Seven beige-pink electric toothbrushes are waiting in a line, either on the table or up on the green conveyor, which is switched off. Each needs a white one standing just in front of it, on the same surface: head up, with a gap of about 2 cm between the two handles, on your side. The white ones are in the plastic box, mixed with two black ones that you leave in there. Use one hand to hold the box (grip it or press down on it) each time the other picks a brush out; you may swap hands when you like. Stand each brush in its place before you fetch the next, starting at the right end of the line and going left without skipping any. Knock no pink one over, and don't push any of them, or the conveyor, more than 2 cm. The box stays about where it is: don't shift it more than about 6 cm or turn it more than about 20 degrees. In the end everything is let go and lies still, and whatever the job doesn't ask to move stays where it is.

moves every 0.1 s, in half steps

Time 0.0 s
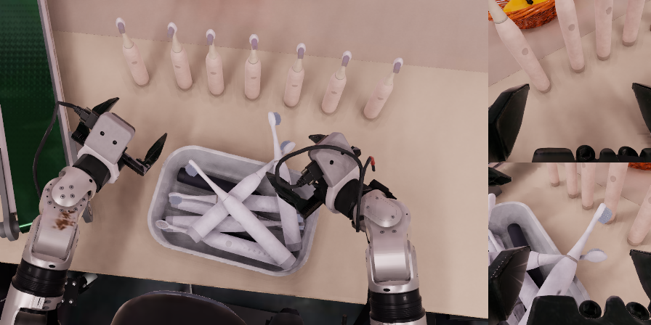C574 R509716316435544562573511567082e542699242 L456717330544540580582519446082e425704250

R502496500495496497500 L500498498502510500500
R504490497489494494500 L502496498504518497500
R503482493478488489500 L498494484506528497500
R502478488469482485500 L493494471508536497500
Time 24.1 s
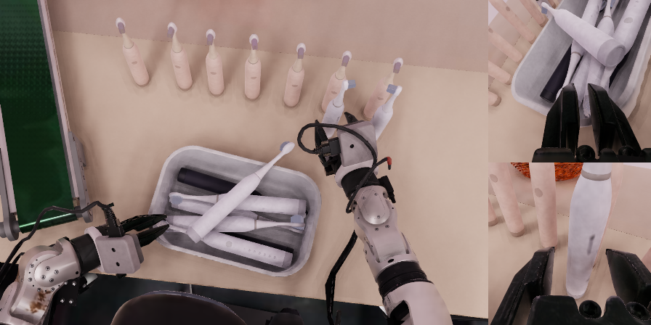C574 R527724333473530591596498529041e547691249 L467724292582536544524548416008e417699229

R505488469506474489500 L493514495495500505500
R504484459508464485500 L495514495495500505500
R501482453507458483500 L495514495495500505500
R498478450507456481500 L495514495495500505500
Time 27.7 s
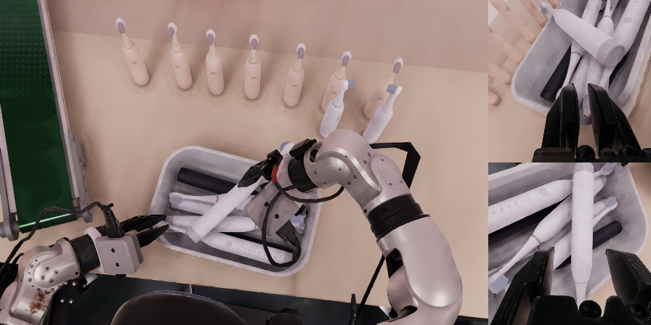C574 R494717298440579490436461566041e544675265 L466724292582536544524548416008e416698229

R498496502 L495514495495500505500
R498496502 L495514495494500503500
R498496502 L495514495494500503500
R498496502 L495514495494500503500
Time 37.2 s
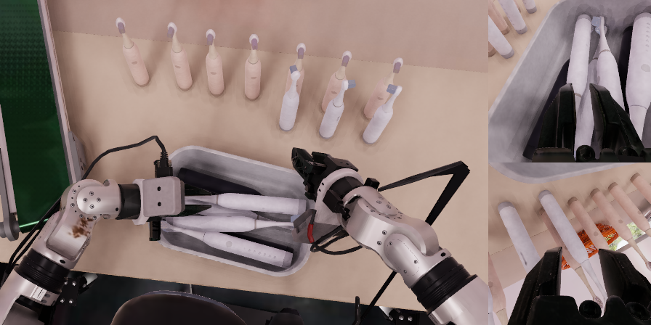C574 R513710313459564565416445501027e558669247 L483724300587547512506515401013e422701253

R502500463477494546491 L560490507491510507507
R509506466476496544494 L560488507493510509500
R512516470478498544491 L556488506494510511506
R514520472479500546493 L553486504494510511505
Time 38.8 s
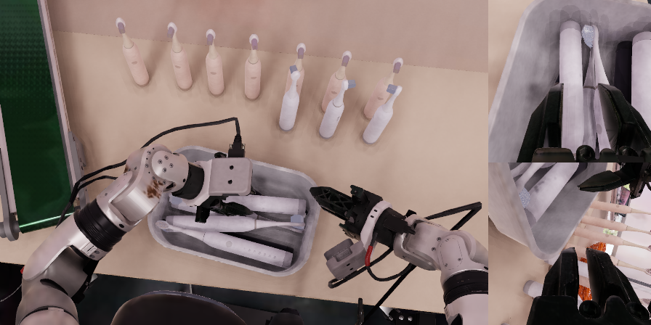C574 R517719302422540548464408519008e558676245 L498727299572569491493495400025e434698271

R503508493494502503500 L514480512510502496500
R503508493 L514478512509502495500
R501506496 L516478512509502495500
R501506496 L512482510507502495500
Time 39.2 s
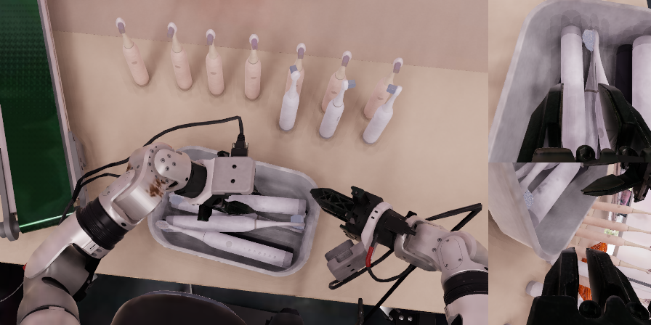C574 R517719301422541548464409520008e558676245 L499726300573568491492496400025e435697271

R502504498 L507488507505502495500
L503492504
L502496502
hold
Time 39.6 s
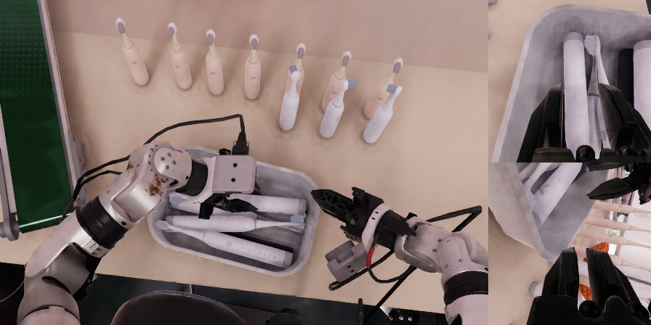C574 R517720301422541548465409521008e557676245 L499725300574567492491498400025e435697272

hold
hold
R500508500 L500512502500500500507
R500514500 L502524502502498502507
R502522500 L500536502
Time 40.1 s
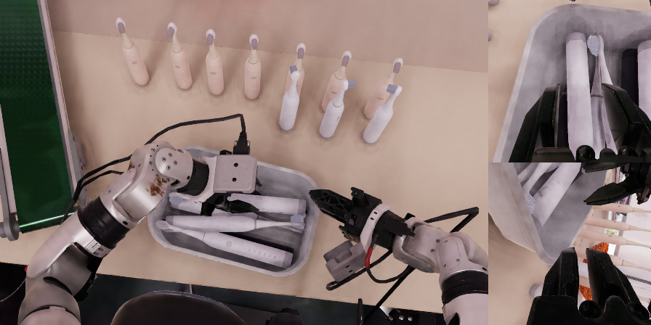C574 R516721301421539548467408521008e557677245 L500726301574567493492499400031e436698271

R506526499 L500540498
R506524499499502496500 L500538498
R506520499 L500532498
R502516498 L497528496
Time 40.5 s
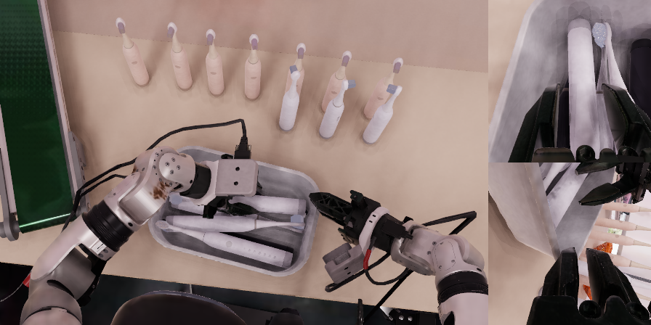C574 R517724301422540548467408522008e556679246 L500731301574567494492500400031e437699270

R500514498 L497524496
R500514498 L497524494
R500516498 L499524494500500502500
R502514498 L499520494
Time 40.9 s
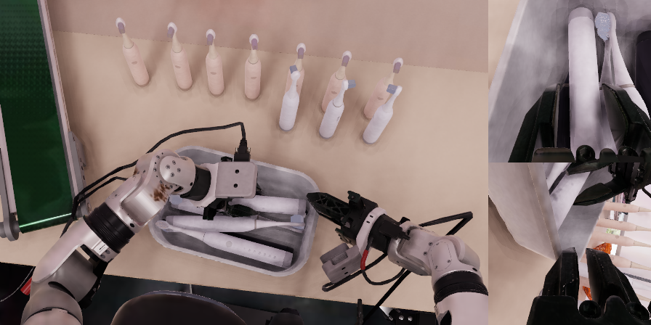C574 R516725301421538549469408522008e556680246 L500734302574567494492500400031e437699270

R502514498 L499516494
R501514496 L497514494
R503514495499498494500 L497512494498500500468
R503514495499498494500 L497510492498500500468
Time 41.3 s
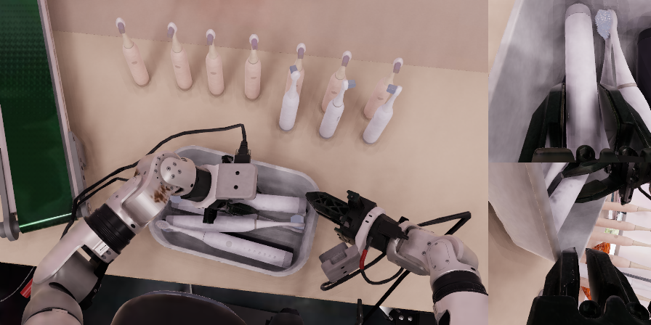C574 R516725301421537549469407521007e556680246 L500735301574567494492501400024e437700269

R503514495497498494500 L497508496498500502477
R503514493497498492500 L497508496498498502477
R503514493497498492500 L497510496498498502477
R503512495499498494500 L497508496
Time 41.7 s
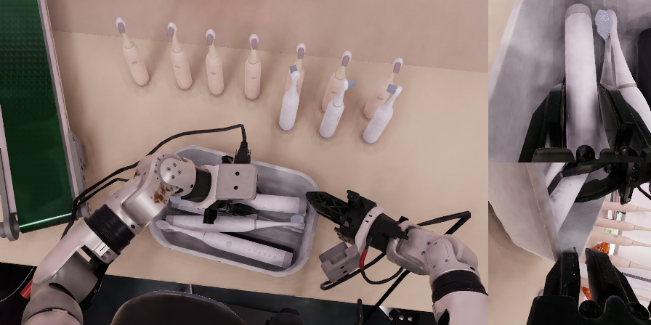C574 R516725301421537549469407520007e555680246 L500735301574567495492501400024e437700269

R505512495497498494500 L497508496
R503510495 L497508496
R503510495 L497506496
R503510495 L497506496
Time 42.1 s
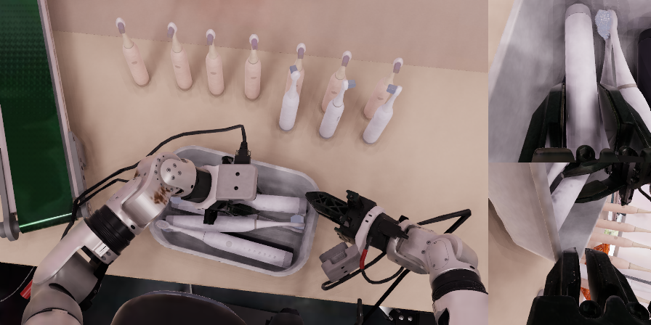C574 R516725301421537548468407520006e555680247 L500735301574567495492501400024e437700269

R503508495 L497506496
R503508495 L497506496
R503508495 L497506496
R503508495 L498506498
R503508495 L498506498
R503508495 L497506496
R503508495 L497506496
R503508495 L498504498
R503508495 L493500497501502504490
R503508495 L491496495503504506490
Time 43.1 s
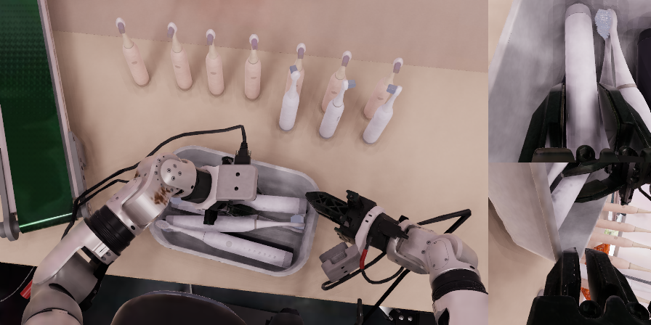C574 R516725301421538548468407520006e555680247 L500735301574568495492501400024e437700269

R503508495 L485484494510512513490
R503508495 L481470497517516516490
R503508495 L478454501525522520490
R503508495 L482442503529526520490
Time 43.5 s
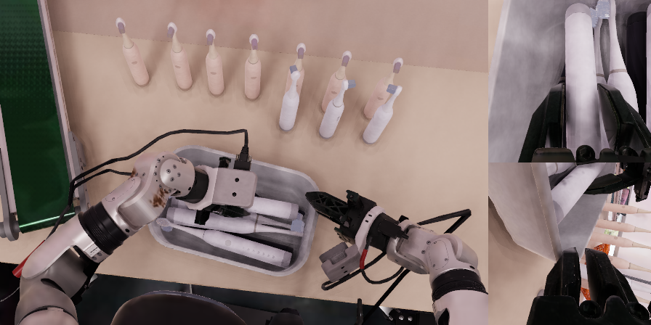C574 R516725301421537548468407520006e555680247 L496732300565576495483509402024e434697271

R503508495 L479434511532528523490
R503508495 L480430513532528523490
R503508495 L483428519532528521490
R503508495 L481428521530528522490
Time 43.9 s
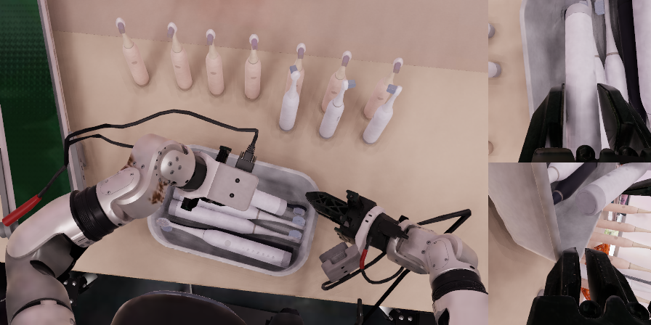C574 R516725301421538548468407520006e555680247 L492721303552585500464522409024e432688278

R503508495 L484430529530528524490
R503508495 L485432533530528524490
R501508496 L488436538530528524490e505426532
R503508495 L487440545528528524490e506422527
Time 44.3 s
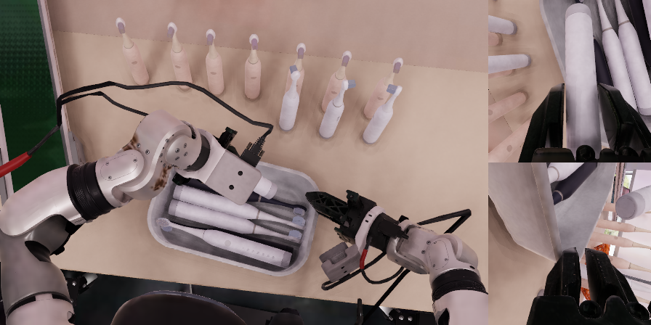C574 R516725301421538548468407520006e555680247 L489710309539591510446532422024e433678283

R503508495 L490450542526528524490
R501508496 L496458541524528523490
R503508495 L497464547526528522490
R503508495 L502466552530530524490e524448512
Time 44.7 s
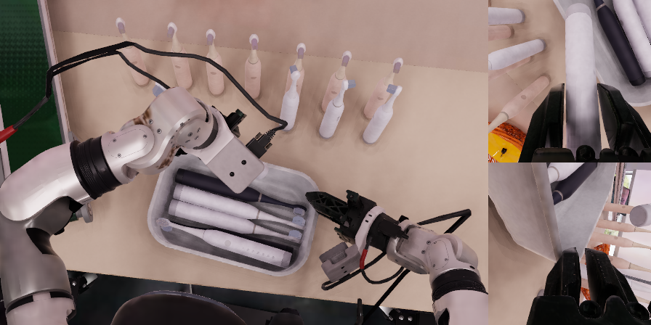C574 R516725301421538548468407520006e555680247 L489704316528595517429532438024e436668287

R501508496 L504476550530530524490e526452510
R501508496 L507484547530528522490
R503508495 L510498541526528522490
R501508496 L511498543530530522490
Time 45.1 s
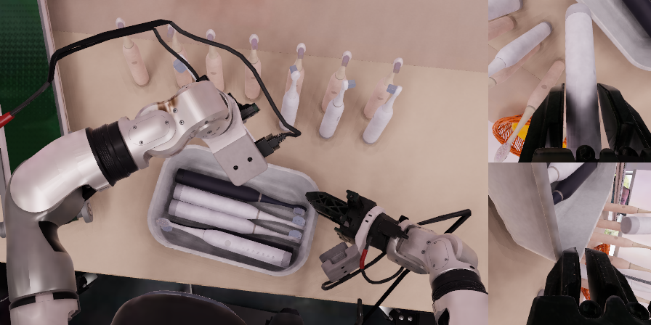C574 R516725301421538548468407520006e555680247 L490704323518594528414529458024e441663288

R501508496 L510504539532530521490
R503508495 L512510537532530521490
R503508495 L513514530534530521490
R503508495 L512518528534530521490
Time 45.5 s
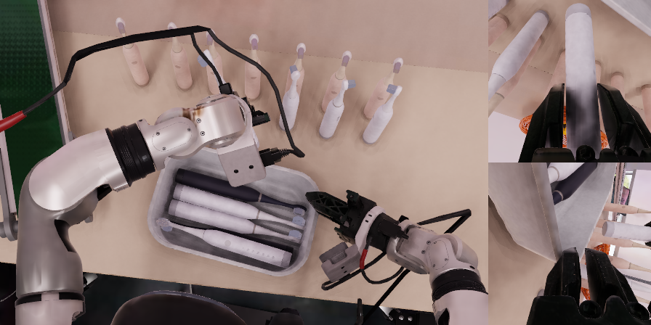C574 R516725301421538548468407520006e555680247 L491710328512590541405522479024e445664289

R503508495 L510522523533530519490
R503508495 L510528515531530519490
R503508495 L508512511522518513490
R503508495 L509508509522518511490
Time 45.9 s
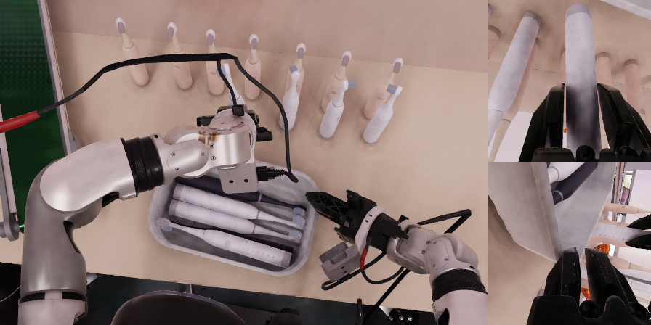C574 R516725301421538548468407520006e555680247 L492716329510585552401513497024e446667289

R501508496 L507506509522518511490
R501508496 L505508507522518513490
R501508496 L507504505520516509490
R501508496 L505502505517514507490
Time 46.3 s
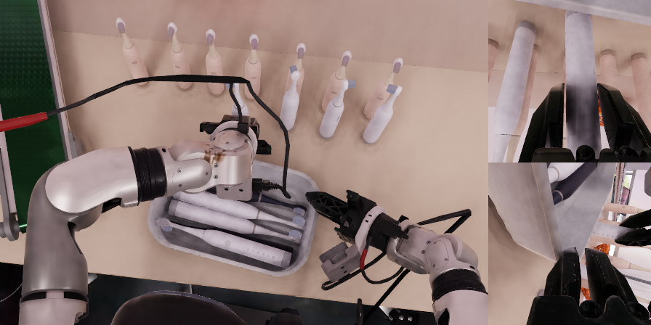C574 R516725301421538548468407520006e555680247 L493720329510580559401506509024e447669288

R501508496 L505500505515512506490
R503508495 L503498508515510506490
R501508496 L505496505513508504490
R503508495 L505496505511508504490
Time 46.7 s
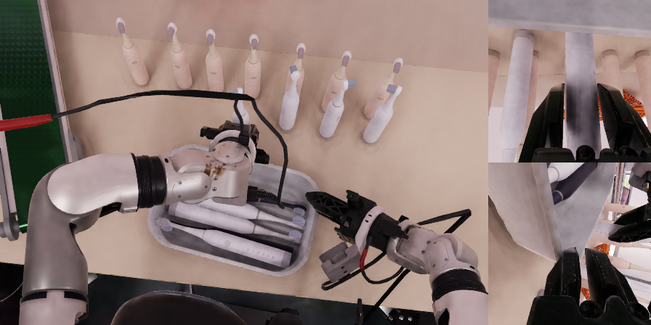C574 R516725301421538548468407520006e555680247 L492723328511577563401501515024e446670288

R503508495 L505492507509504503490
R503508495 L505488509506502499490
R503508495 L504486510
R503508495 L502484510
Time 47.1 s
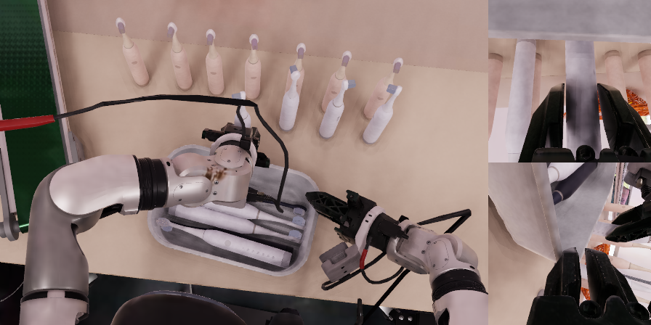C574 R516725301421538548468407520006e555680247 L493724328511576564402500518024e447671288

R503508495 L502484510
R501508496 L502484510
R501508496 L502484510
R503508495 L501486508
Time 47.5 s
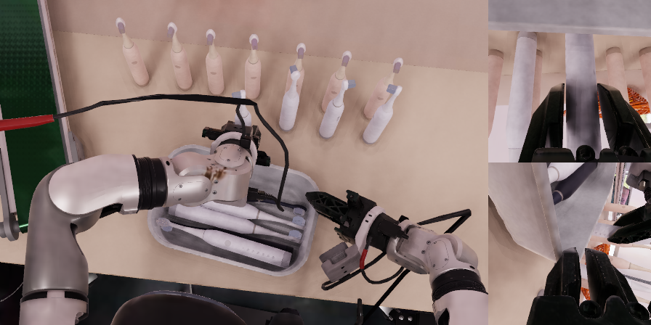C574 R516725301421538548468407520006e555680247 L493722328512575564402501517024e446671288

R501508496 L501492506
R501508496 L501496504
R503508495
R503508495
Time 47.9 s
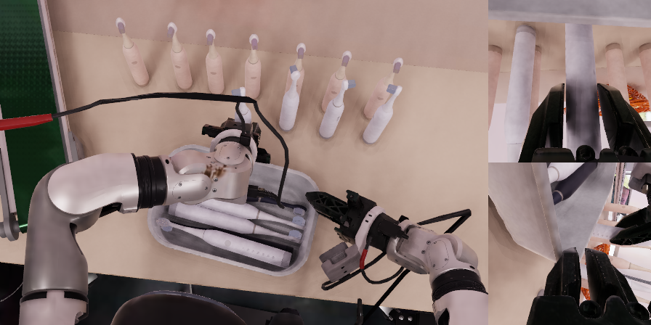C574 R516725301421538548468407520006e555680247 L493722329512575565401501517024e447670288

R501508496
R503508495
R503508495 L503502506
R501508496 L504504514502500500490
R501508496 L505508534
R503508495 L505512548504500501490
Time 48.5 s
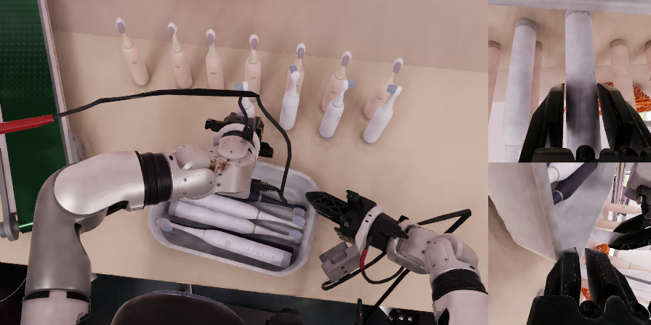C574 R516725301421538548468407520006e555680247 L495722333513574566402501517024e449671288

R501508496 L502516550
R501508496 L497518547
R503508495 L495516531
R503508495 L493516519
